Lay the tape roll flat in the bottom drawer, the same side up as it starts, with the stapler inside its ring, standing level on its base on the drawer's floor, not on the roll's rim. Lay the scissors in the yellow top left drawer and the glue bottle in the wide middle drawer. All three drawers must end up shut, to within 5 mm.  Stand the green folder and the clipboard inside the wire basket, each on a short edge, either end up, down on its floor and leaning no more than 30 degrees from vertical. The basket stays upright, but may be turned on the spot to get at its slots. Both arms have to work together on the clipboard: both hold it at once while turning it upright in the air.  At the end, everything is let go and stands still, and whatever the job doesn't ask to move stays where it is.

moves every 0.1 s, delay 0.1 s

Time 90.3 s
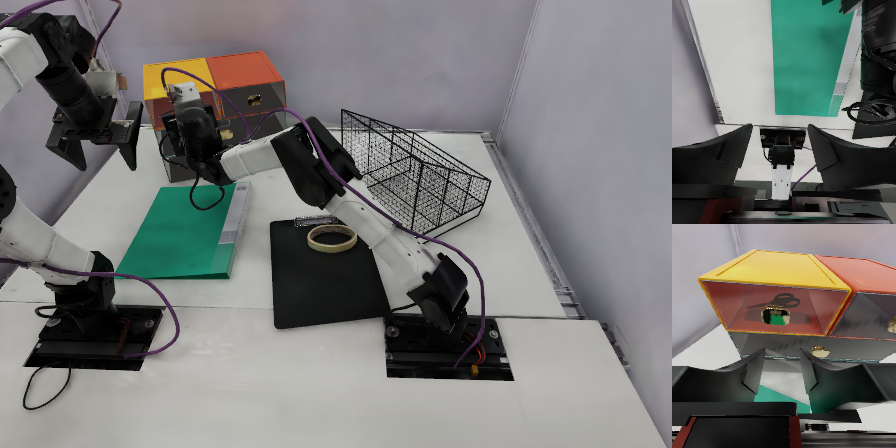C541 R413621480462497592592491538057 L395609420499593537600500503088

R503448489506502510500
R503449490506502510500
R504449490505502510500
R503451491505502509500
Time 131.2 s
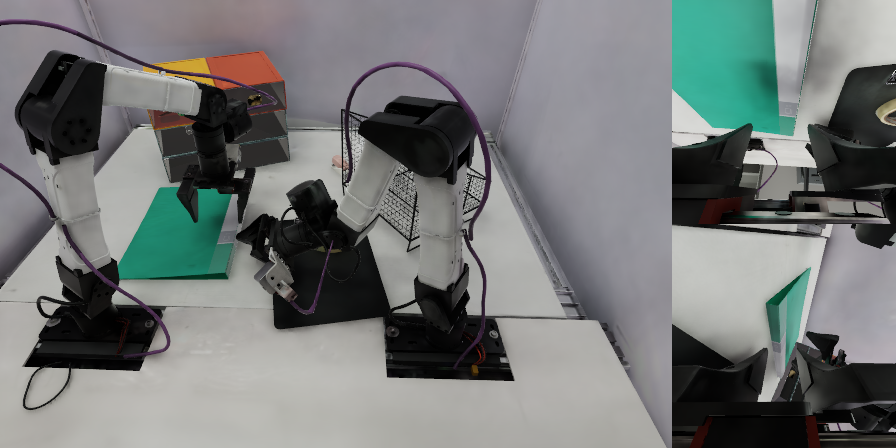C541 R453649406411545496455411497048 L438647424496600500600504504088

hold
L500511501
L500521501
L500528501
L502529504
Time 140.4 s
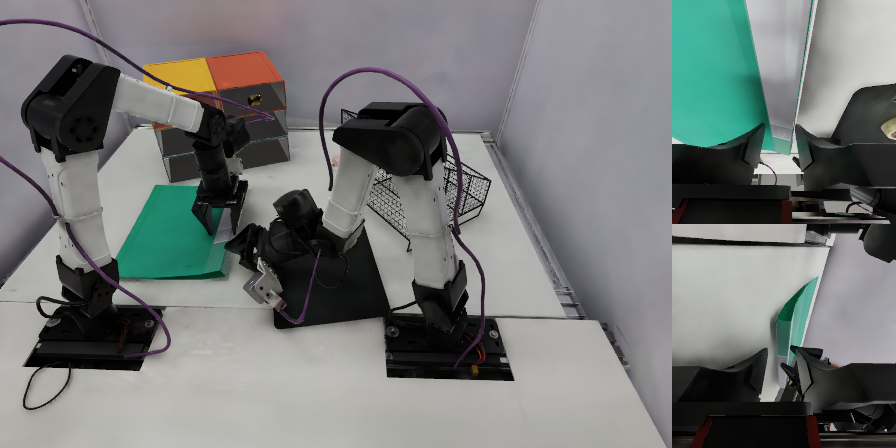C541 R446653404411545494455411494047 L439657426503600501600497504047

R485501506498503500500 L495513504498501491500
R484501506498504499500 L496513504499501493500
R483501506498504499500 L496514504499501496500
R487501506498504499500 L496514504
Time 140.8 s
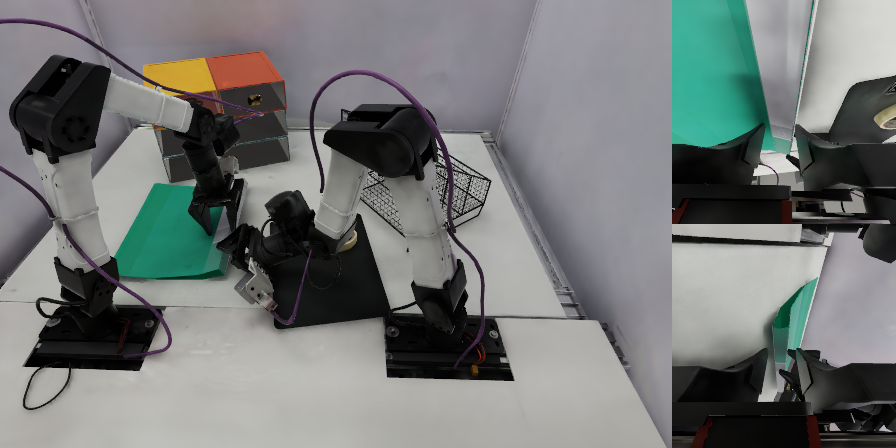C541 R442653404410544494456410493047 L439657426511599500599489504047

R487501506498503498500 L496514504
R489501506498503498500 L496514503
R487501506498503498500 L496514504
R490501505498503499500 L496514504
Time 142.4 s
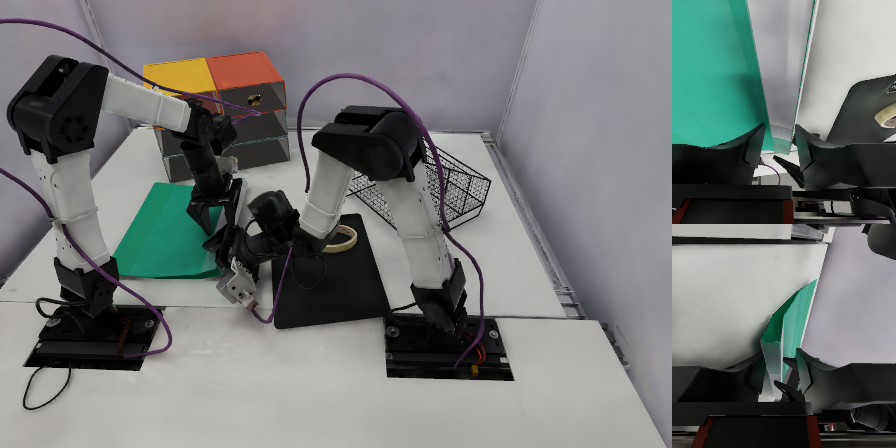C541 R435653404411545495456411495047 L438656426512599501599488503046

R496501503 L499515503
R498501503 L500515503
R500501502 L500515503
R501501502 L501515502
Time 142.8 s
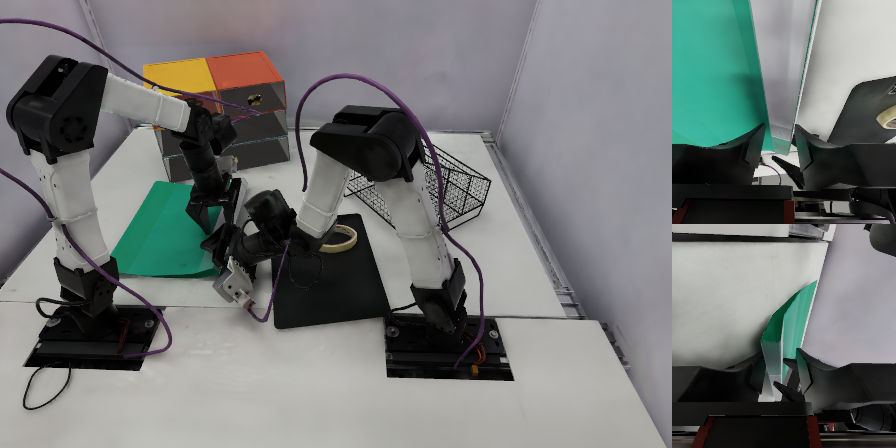C541 R434653405411545496455411496047 L437656426511599501599489503046

R501501502 L501515502
R501501502 L501515502
R501501502 L500515502
R501501502 L500515503
R501501502 L501515502
R501501502 L501515502
R501501502 L501515502
R501501502 L500515502
R498500502 L501515503
R495499502 L501515502
R495499502 L501515502
R496499501 L501515502
L502515502
R499499500500500501460 L502515502
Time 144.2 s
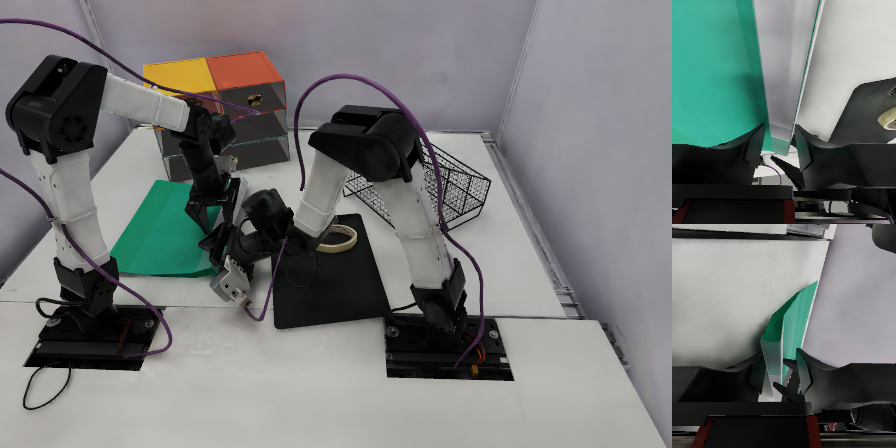C541 R433653405411546496455411497047 L437656427510599502599490503046

R499499500500500501460 L502515502
R498495500501499502466 L502515502
R497490499502498503483 L502514502
R497490499502498503483 L503514501
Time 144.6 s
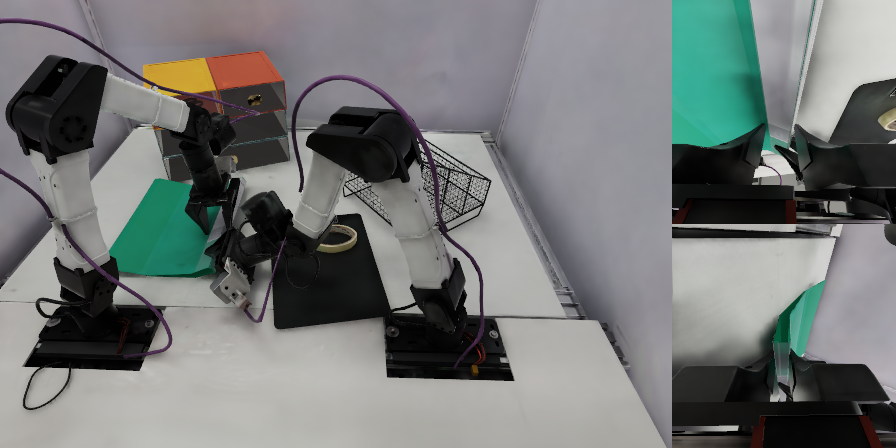C541 R433656405412548497452412498019 L437657427510599502599490503045

R497491499502498503483 L503514501
R498491499501499503490 L503514501
R498491499501498503490 L503514501
R498491499501499503490 L503514501
R498491499501499503490 L503514501
R498491499501499503490 L503514501
R498492499501499503490 L503513501
R498492499501499503490 L503514501
R498492499501499503490 L503514501
R498492499501499503490 L503514501
R498492499501499503490 L503514501
R498492499501499503490 L503514501
R498492499501499503490 L503514501
R498493499501499503490 L503514501
R498493499 L503514501
R498493500 L503514501
R498493500 L503514501
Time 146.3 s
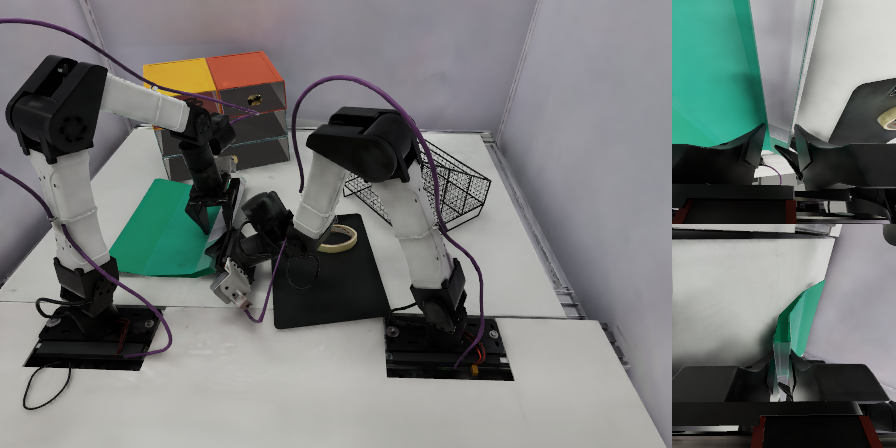C541 R433656405412547497453412498019 L437657427510599502599489503045

R498494500 L503514501
R498494500 L502514501
R497494500 L502514502
R497494500 L502514502
R497494500 L502514502
R497494500 L502514502
R497494500 L502514502
R497494500 L502507502498500499520
R497494500 L502501502498500499520
R498495501 L501487502499500499523
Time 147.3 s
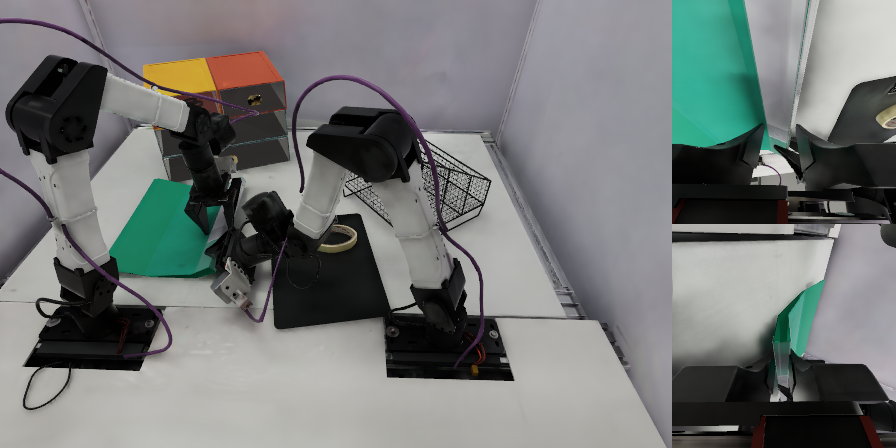C541 R433655405412547496453412498018 L437656426512599501599488503056

R499497502 L500473503499500500509
R499499503 L495461504501500500510
R501504504 L490453506503499500505
R503512504501502495490 L486449507505499500500
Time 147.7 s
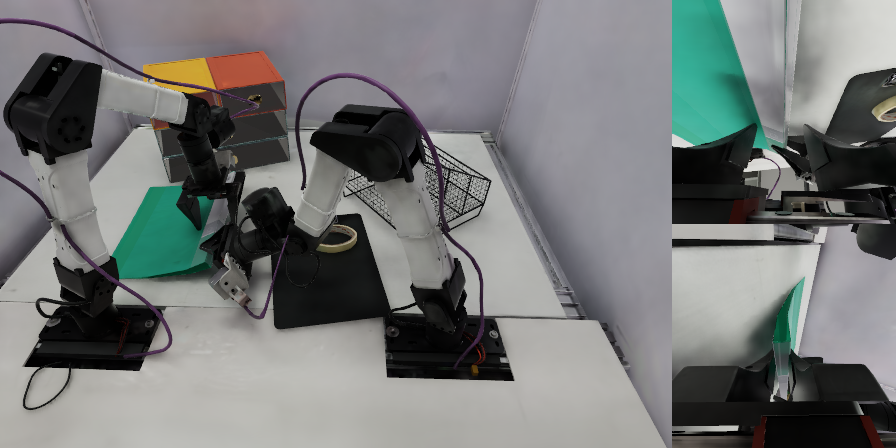C541 R432650404409541494459409496018 L437651426510599499599490504074

R506520503499503493490 L475454510507497500500
R508528502496503490490 L464461510509497502500
R510531502495504489490 L454469509509496503500
R510530502495504489490 L463477507507498504500
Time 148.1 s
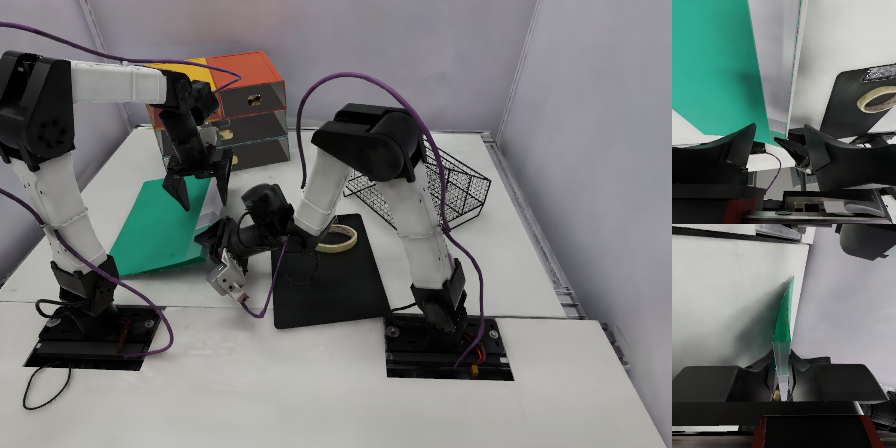C541 R430646405407537495464407492018 L431639429512599507599488508076

R510529502495504489490 L463481506508499504500
R509527501495503491490 L462483506508499505500
R507523500496502492490 L455481508510498505500
R505517500497501495490 L462483507508498504500
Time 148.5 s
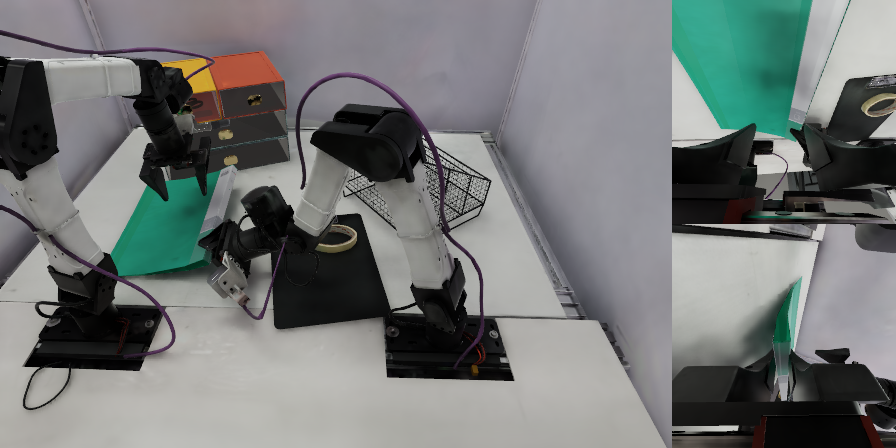C541 R432650405409542496458409494018 L420634432508599515599490513076

R503500499498501500490 L462483507509499504505
R503487499498500505490 L462484507509500504505
R503478499498500508490 L456482508510499505500
R503477499499500508490 L463484509509499504500
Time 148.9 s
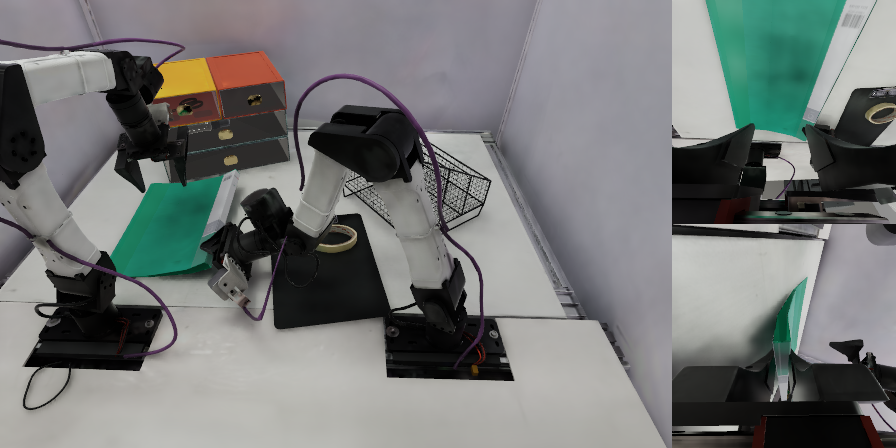C541 R432652405410543496457410496018 L409630434505597523598491517080

R504466498499499512490 L464483510510499505500
R504454498500499516490 L463483512511500505500
R504444498500498519490 L457480515513498505500
R502448497501498518490 L463481514512499504500
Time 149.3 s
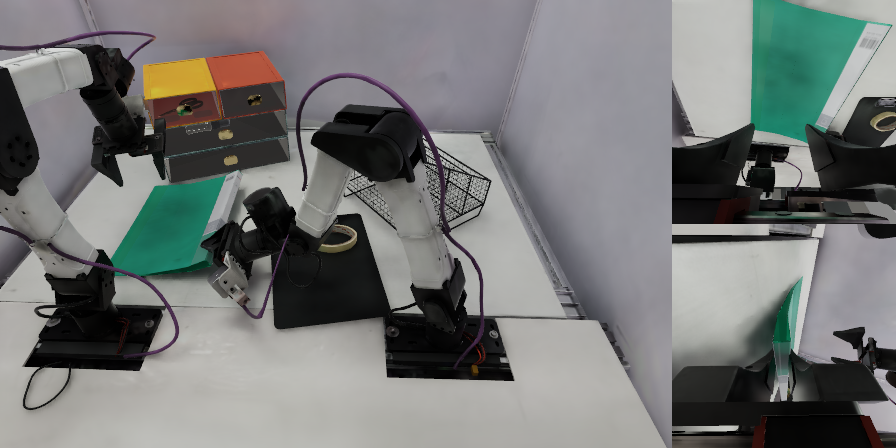C541 R432649405408540497460408499018 L398626435500595530597493521080

R505445497500497518490 L464480515512499504500
R509443496499497519490 L463478516513500505500
R513438496497497520490 L457474519515499505500
R510443496498497519490 L465474518514499505500
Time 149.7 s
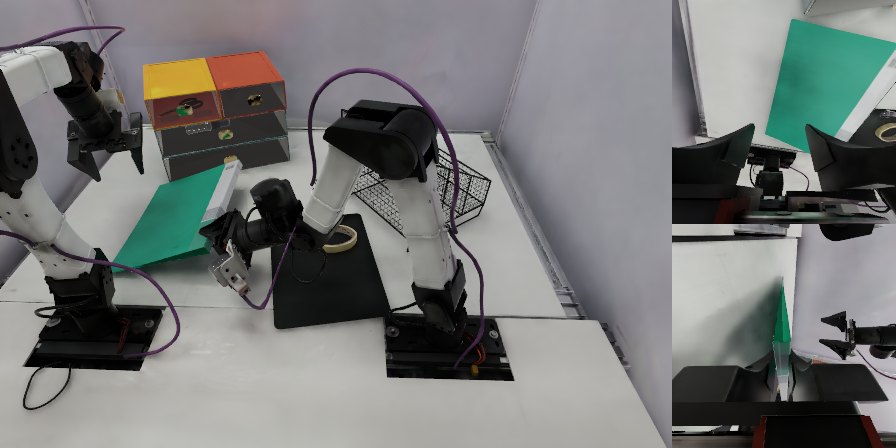C541 R434640405405530497470405500018 L386624436495593535596495527080

R513440494497496519490 L466471520515500505505
R517438493497495519490 L465470522516501504505
R523433492496495520490 L458467523518500505500
R518438493498495518490 L464470521516500504500
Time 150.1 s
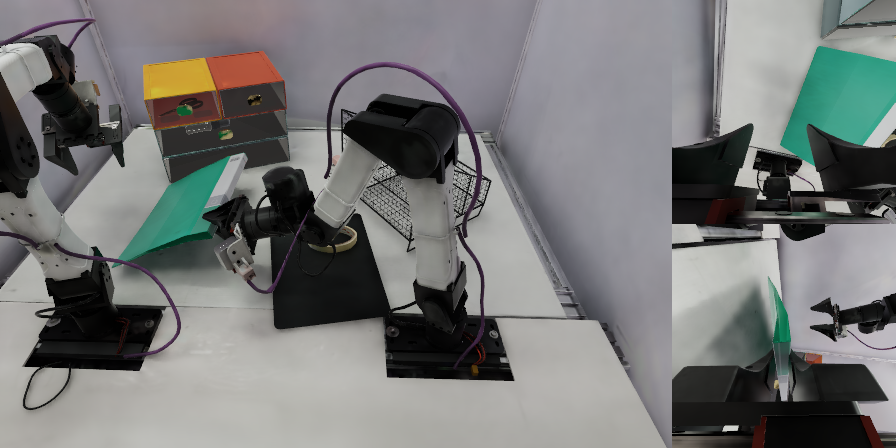C541 R437630406402521496479403507018 L376620439490590542595496531085

R518437492498495519490 L469471521515501505500
R520439490497494518490 L473472521514502504500
R525437490496494519490 L468472521515501504500
R522443490497494517490 L471475519513501504500
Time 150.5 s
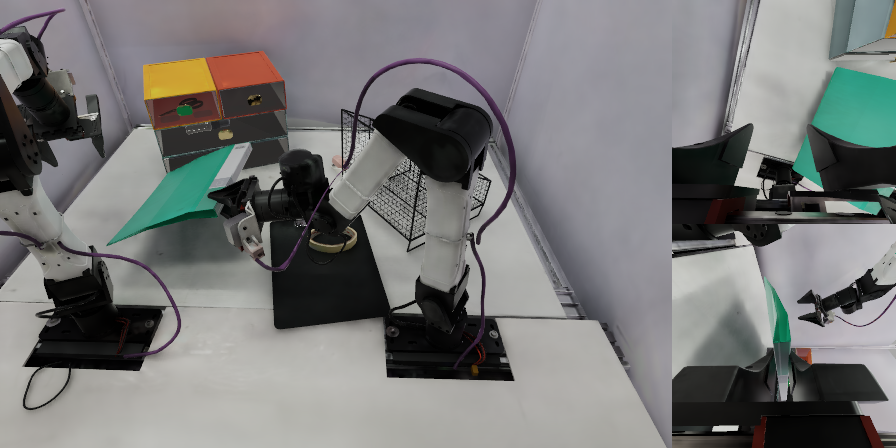C541 R442618406401510495489402513018 L366616441486586549594495535085

R522441490498494518490 L481480518510503504500
R523443489497494517490 L491484517508504503500
R527441489496494518490 L495485515507504502500
R524447489498495516490 L495485514507504502500
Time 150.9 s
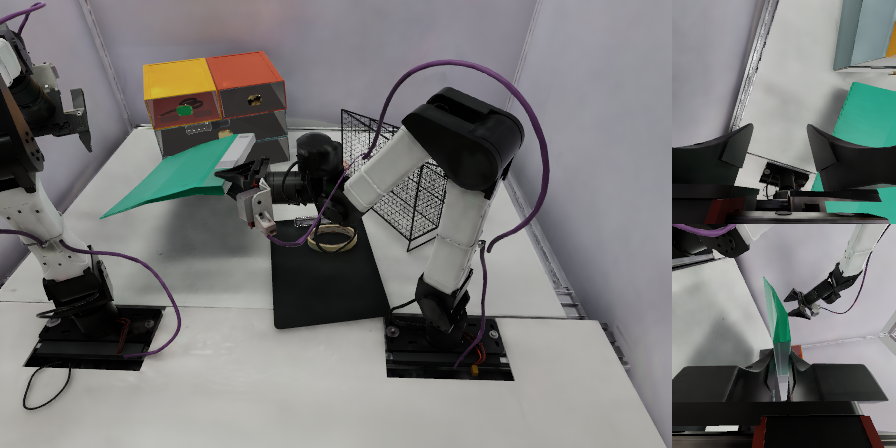C541 R447606406400499493500402521018 L361614442484584552593495537085

R525445489498495517490 L495486514507504502500
R525446488498494516490 L495485514507504502500
R529444488496494517490 L496487512506503502500
R525451488498495515490 L497492508504502502500
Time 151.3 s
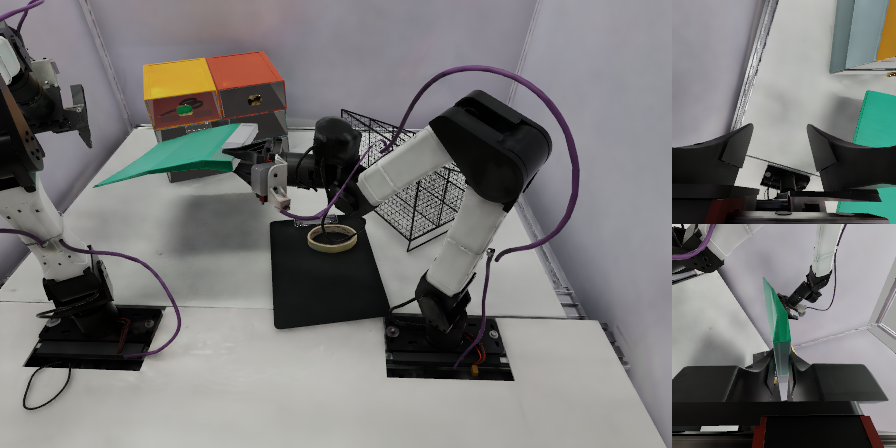C541 R452595406401488493510404528018 L361612444484582556594495534085

R526449487498495516490 L498497503
R526449487497495515490
R530446489496496516490
R526451489498497514490 L499501499
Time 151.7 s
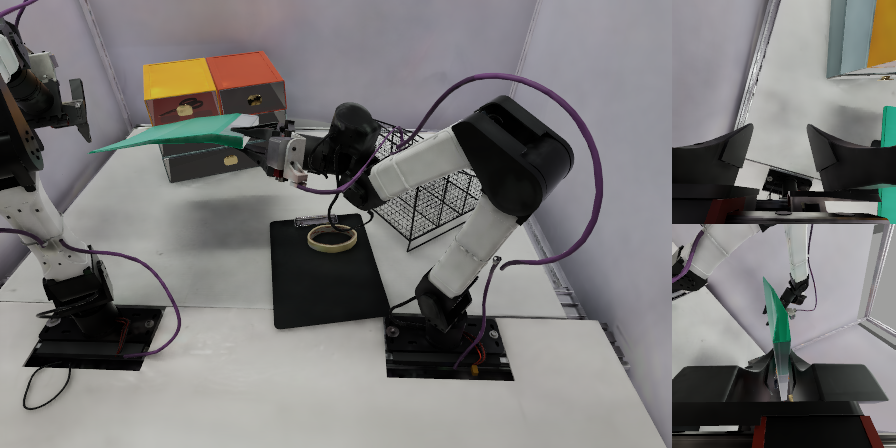C541 R458584406403477492518408535018 L360610446484580558595495532085

R527448489499497516490
R526446489498496516490
R529441490497496517490
R526445490500497515490
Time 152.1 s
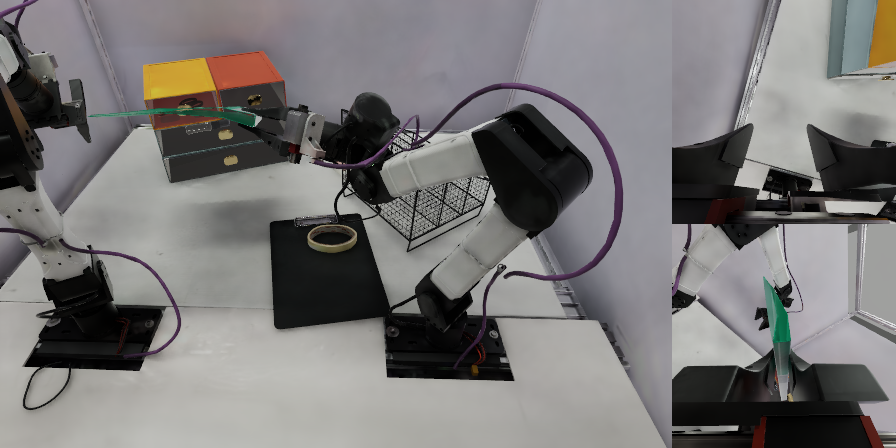C541 R463575406405468493526414543018 L360610446484580558594495532085

R528440488501497516490
R529439487500497517490
R531437488498497517490
R527446489500498515490
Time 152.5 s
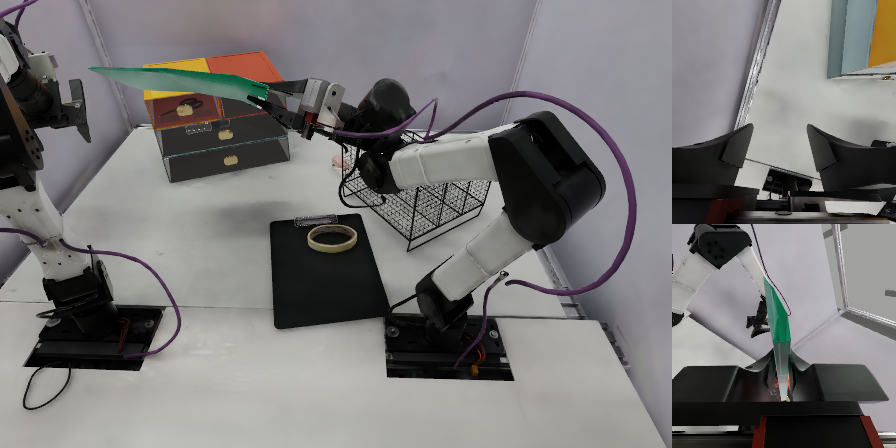C541 R469563406409459494533419549018 L360610446484580558594495532085

R528445489499498516490
R529445490498498516490
R533441493496499517490
R530447493497500516490
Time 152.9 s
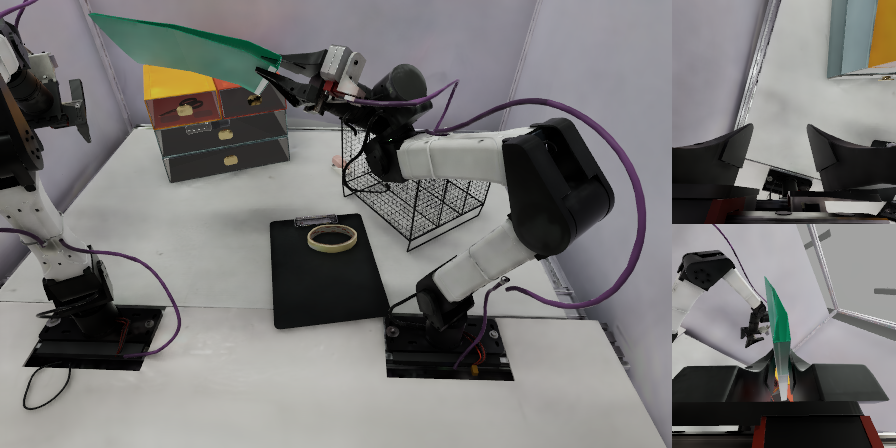C541 R474552405413451494539425554018 L360610446484580558594495532085

R533447492496501516490
R536449493494502516490
R540447496492502516490
R534456498493502514490
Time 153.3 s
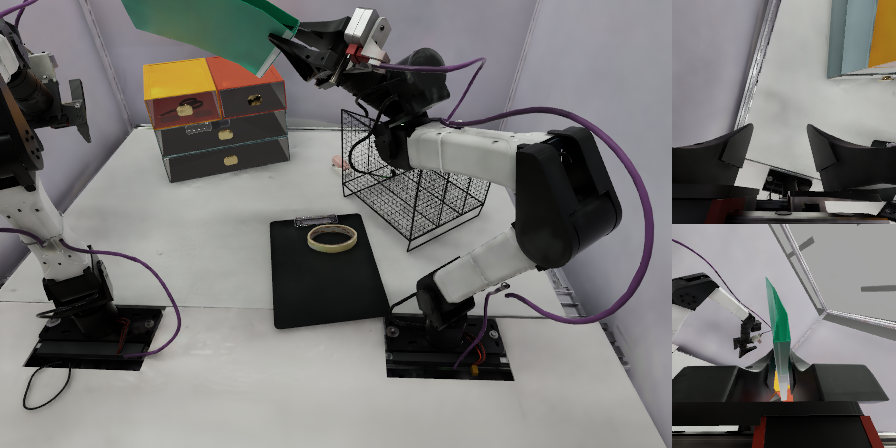C541 R481541404418442497546433558018 L360610446484580558594495532085

R536461500490503513490
R538468504486504511490
R544467506484505511490
R537471503488504510490
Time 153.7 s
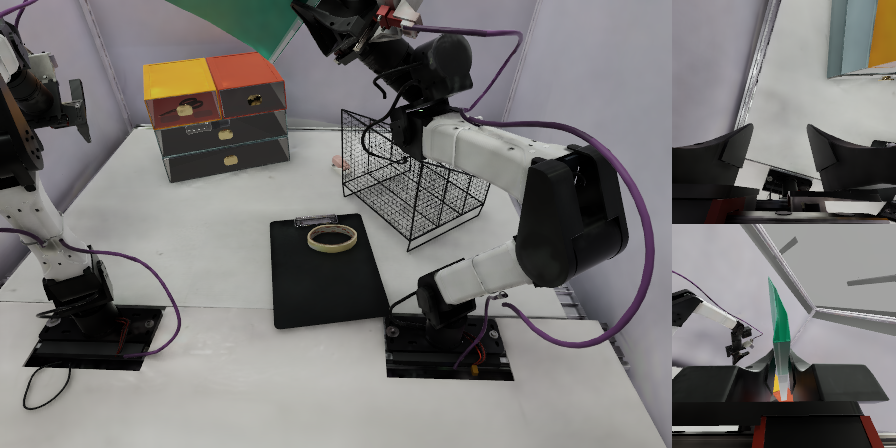C541 R490531406423436505553442562018 L360610446484580558594495532085

R537476504486504509490
R539483508483505508490
R540487510482505506490
R544490510481507505490
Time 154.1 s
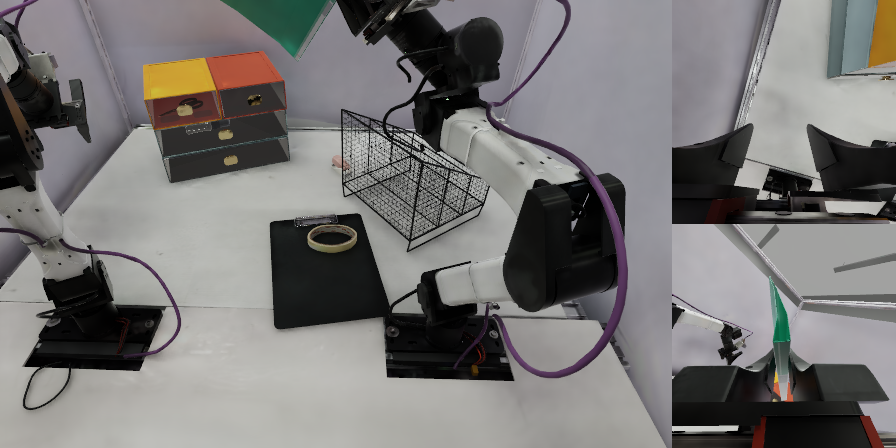C541 R502525409428433520561453564018 L360610446484580558594495532085

R541494507481505504490
R533499505482503502490
R533503506481503501490
R533506508480503500490
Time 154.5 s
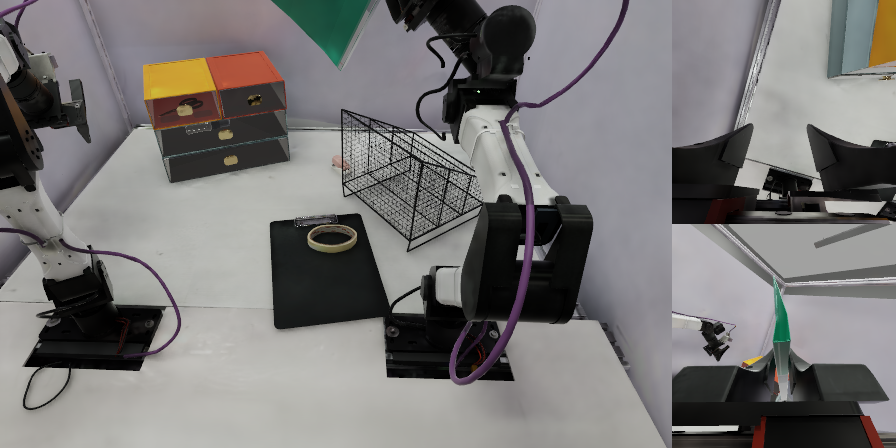C541 R517524414434436539570465562018 L360610446484580558594495533085

R528505505482502500490
R529506506482503500490
R529506506482502500490
R527506507483503500490
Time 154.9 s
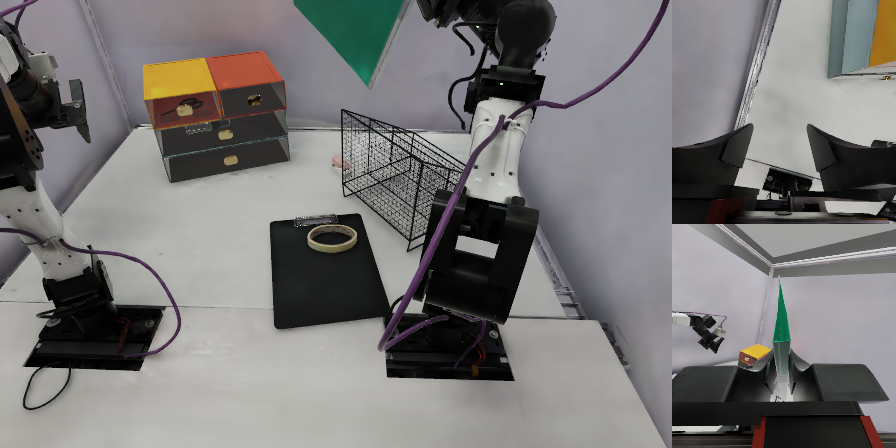C541 R528525417436445554575473561018 L360610446484580558594495533085

R531507510483504501490
R531508510482505501490
R528506508484504500490
R531505507484506500490
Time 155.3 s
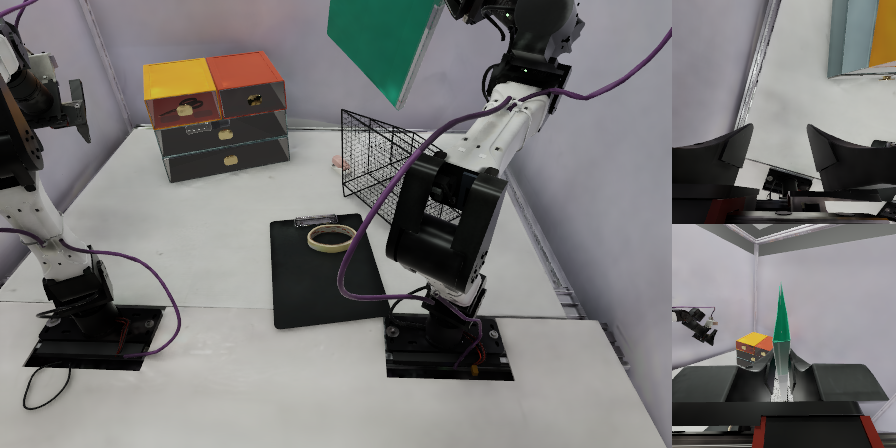C541 R539527422440457568579483559018 L360610446484580558594495533085

R530507509484505501490
R528507508484505501490
R522505507487504502490
R520505507489504503490
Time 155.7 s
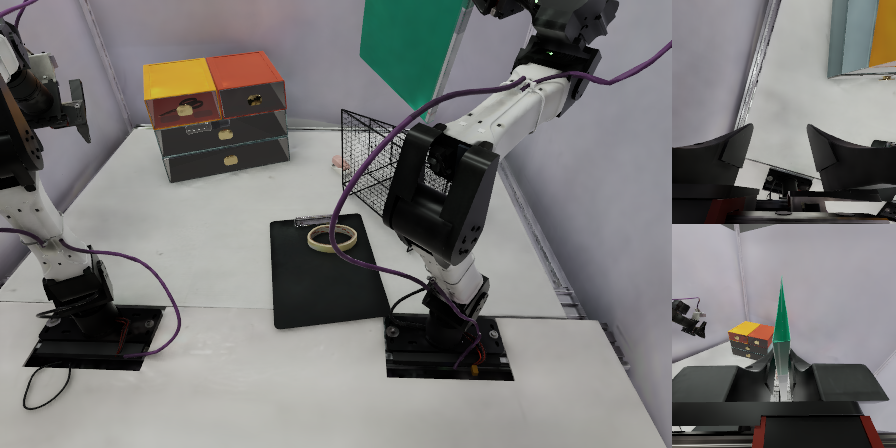C541 R549529425444469577582489556018 L360610446484580558594495533085

R518505506491504503490
R518504506492505502490
R517503506493505502490
R515502505495505502490
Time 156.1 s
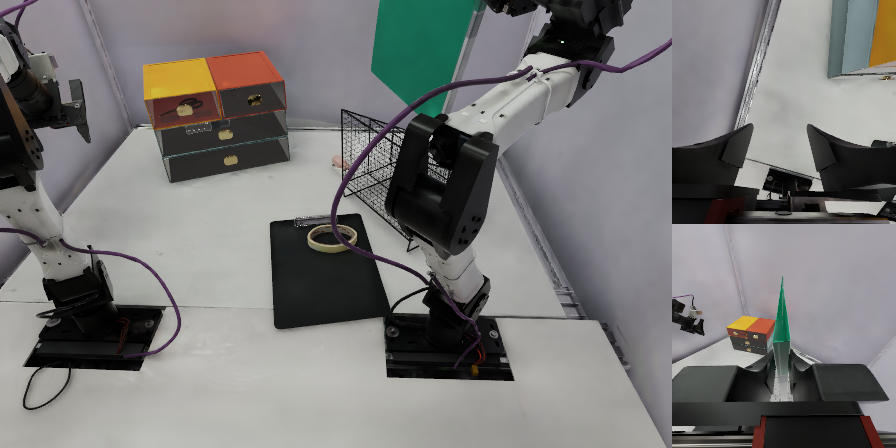C541 R553530427446476581584494554018 L360610446484580558594495533085

R514503505495504502490
R514503505496504502490
R514502505496504502490
R512502503497504501490
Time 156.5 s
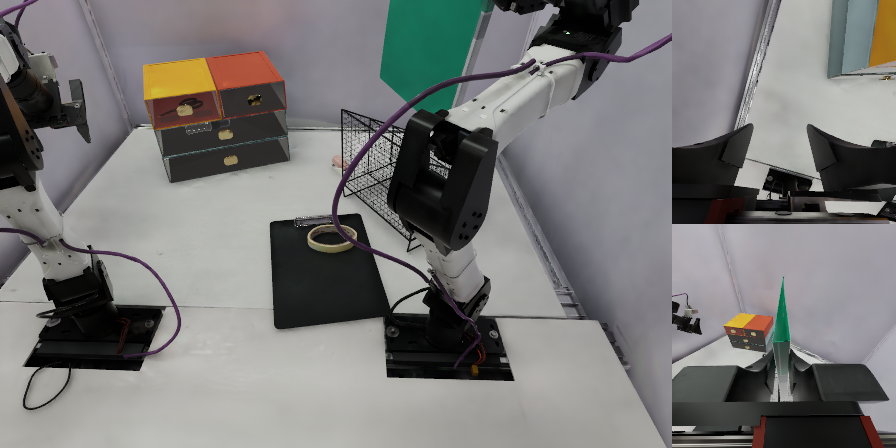C541 R556531428448480583585497553018 L360610446484580558594495533085

R508501502498503501490
R506500500499503501490
R504499500
R503499500
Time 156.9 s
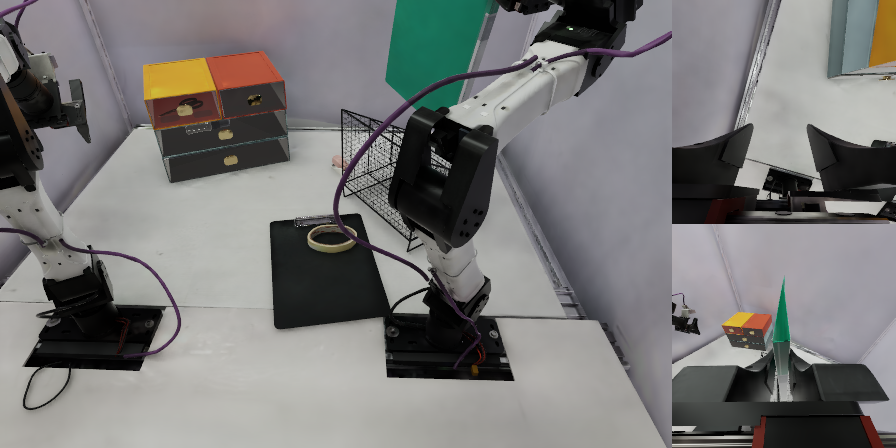C541 R558532429449482584586498552018 L360610446484580558594495533085

R503498500
R503498499
R502497499
R502497499
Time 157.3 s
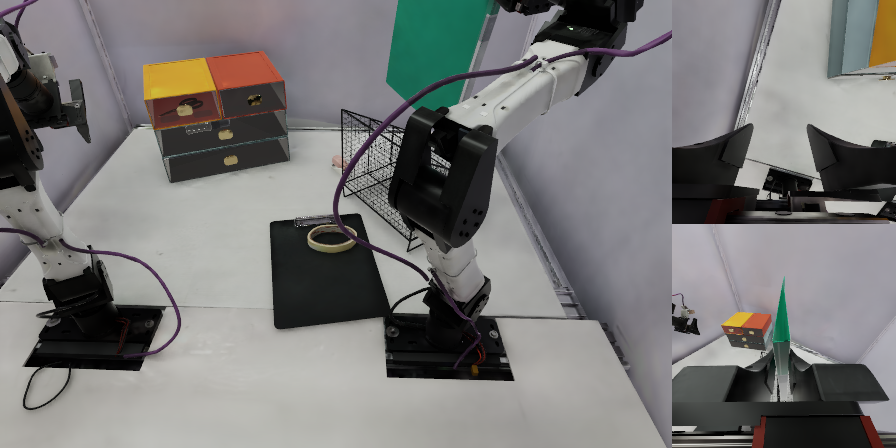C541 R559532429450482584586499551018 L360610446484580558594495533085

R500497500
R500497500
R500498500
hold
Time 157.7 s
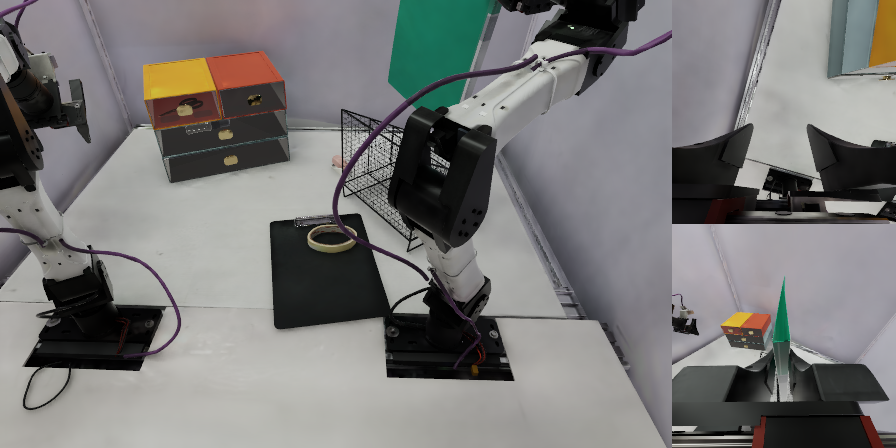C541 R559532429450482585586499551018 L360610446484580558594495533085

hold
hold
hold
hold
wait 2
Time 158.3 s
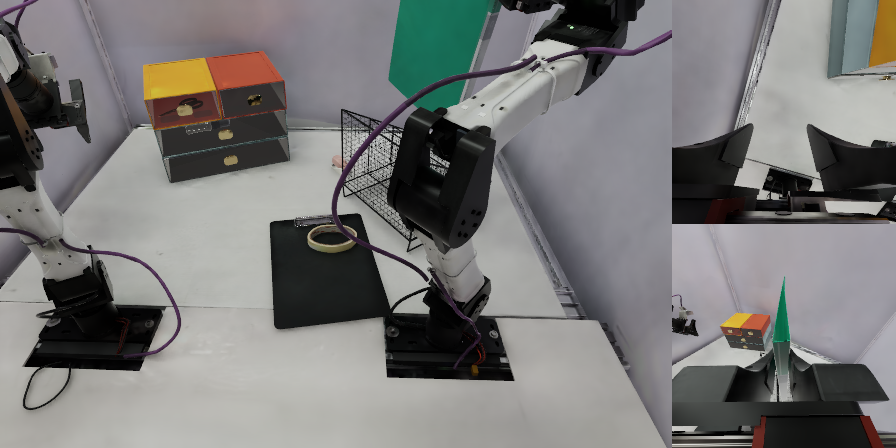C541 R559531429451481585587499550018 L360610446484580558594495533085

hold
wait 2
R501515500 L514504504501503500500
R502530499 L528508509502506499500
R502538500 L539512513503509499500
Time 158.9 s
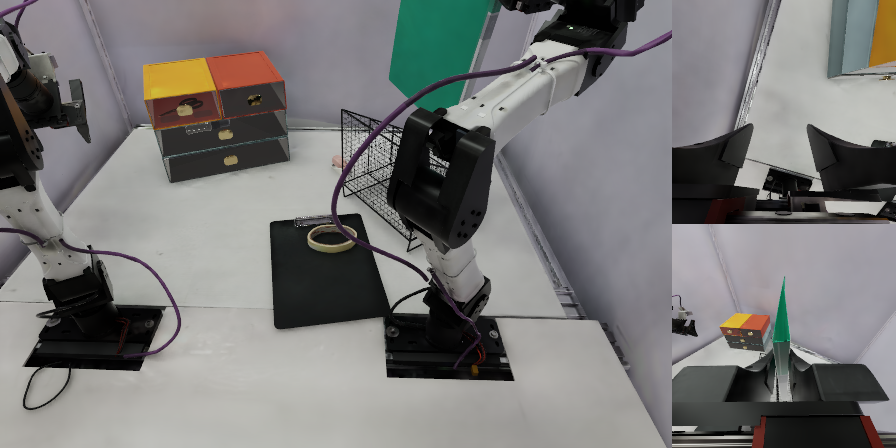C541 R559533429451481585587498550018 L361610446484580558595495532085

R502537500 L547515515503510499500
R501531500 L546514515504510499500
R499521499 L531509512504505500500
R498520498 L530508512505505500500
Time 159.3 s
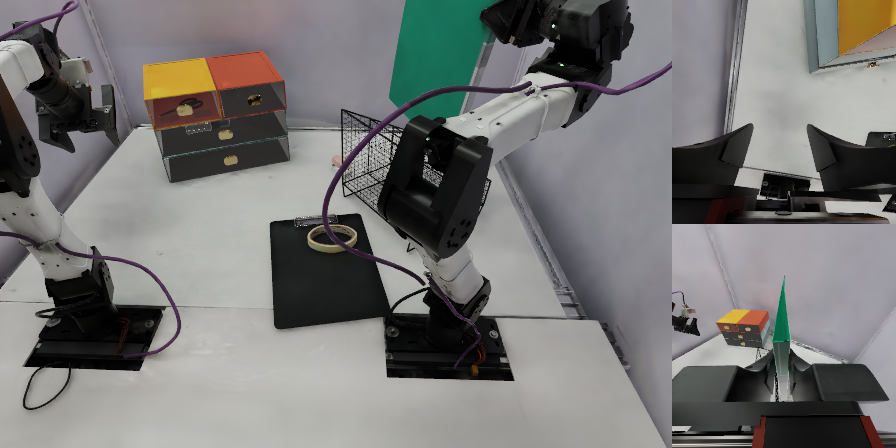C541 R560543429452481586587499549018 L375614450493580560598494520085

R498520497 L532509513505506500500
R498526497 L541512515505508499500
R499521498 L533509512504506499500
R500517496 L532510512505506499500
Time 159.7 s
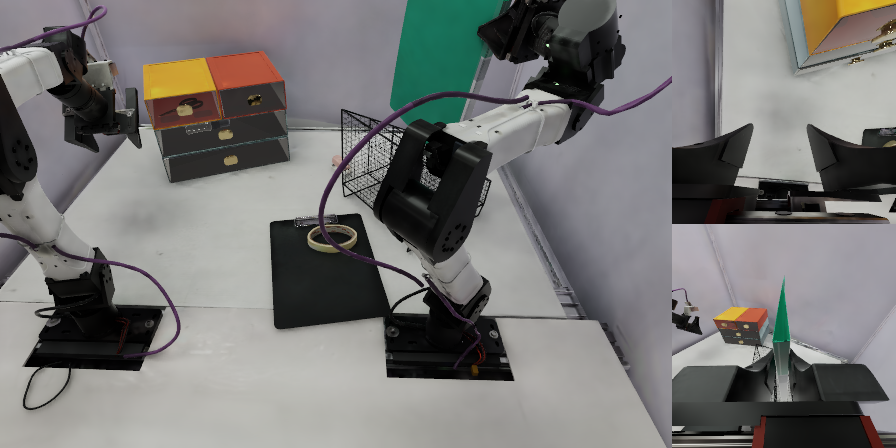C541 R560549429452480585587498549018 L385617453498578562599494511085

R501514494498499499490 L533511514505506499500
R503516492497499499490 L541516515504508499500
R500516493496498500490 L533512512503507499500
R496515496495496499490 L532514514503506499500
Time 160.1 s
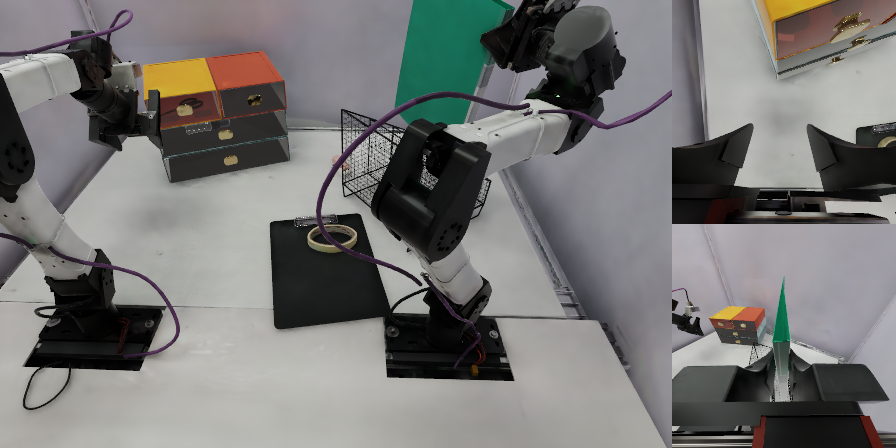C541 R562551428454479586589496546018 L396618457504576565600493502085

R494515500493496499490 L533517514503506499500
R494515502492496499490 L542520515503508499500
R494514502493496499490 L535517511502507498500
R492510503493496498490 L533516512503507498500
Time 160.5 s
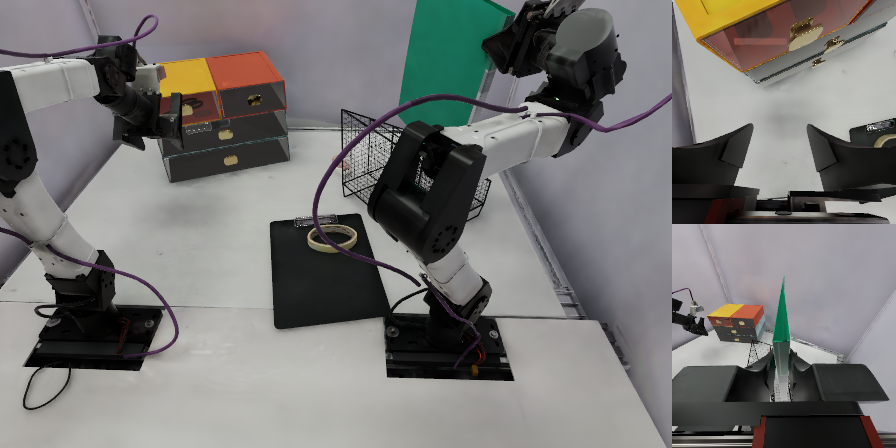C541 R562553428455482587589497546018 L406621460510574566600493493085

R491508505494496498490 L534515514503507498500
R489506506494496497490 L543517515504509499500
R490506504495496498490 L536517511502508499500
R493507505495497498490 L535515511503507499500
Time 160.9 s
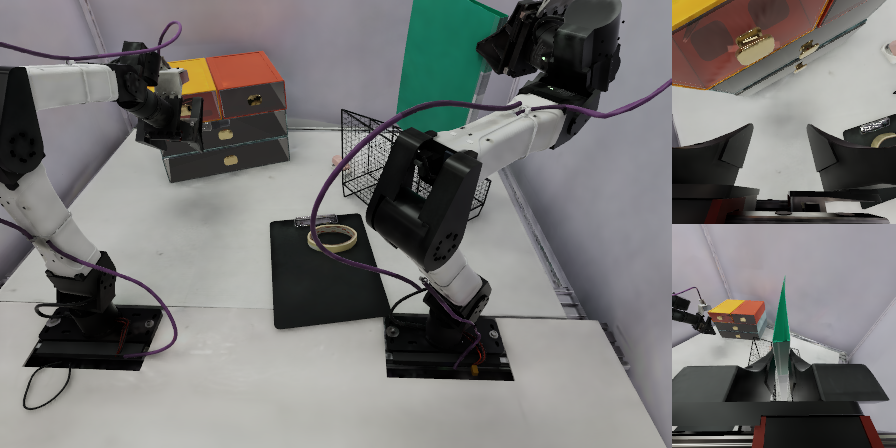C541 R560554429453486587588497547018 L416625464516573567598493484085

R495507506495498498490 L535512513504507498500
R493506507495498498490 L543514516504509498500
R493505505496498498490 L537512512503508498500
R494508506495497499490 L537509514504508498500
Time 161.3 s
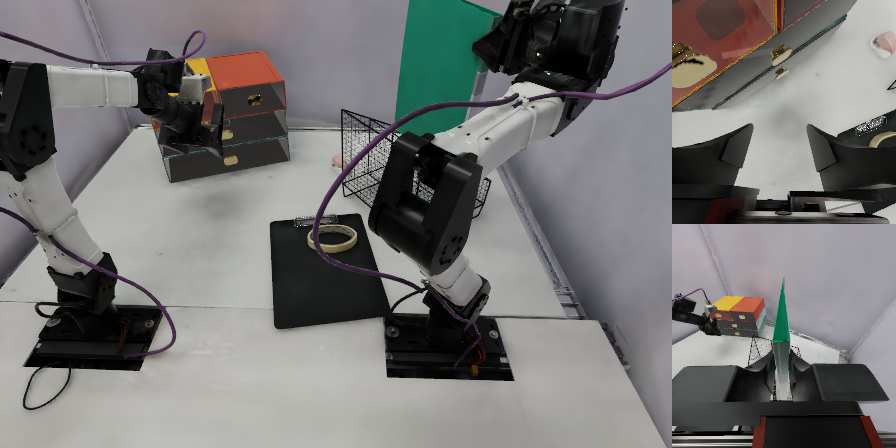C541 R559555431453490588588497547018 L426629467522572566597493476085

R495511506495497499490 L538503517506508497500
R494510507495496499490 L547502521508511497500
R493508505497496499490 L539502516506509498500
R496514505497495500490 L539503515506509498500
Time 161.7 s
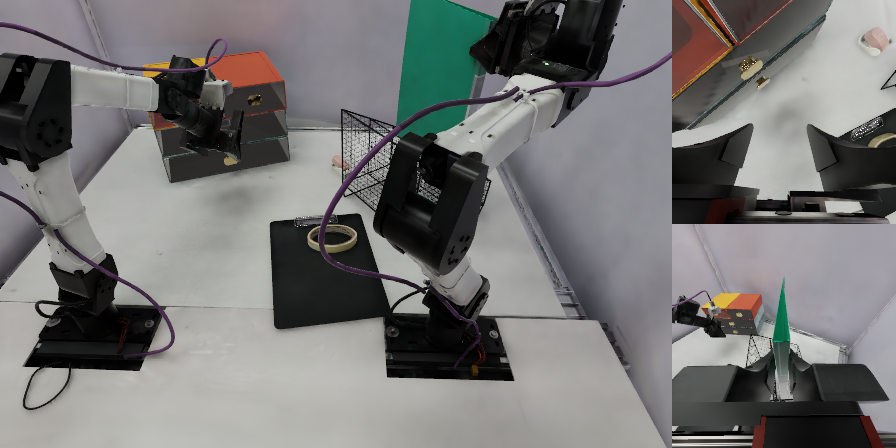C541 R559557433455494589589499545018 L436633470527571565595493469085

R499520505498494501490 L540502516506510497500
R501527507497494503490 L548504519507512497500
R500526506497493503490 L540503514506511498500
R501527506497493503490 L541505512506512498500
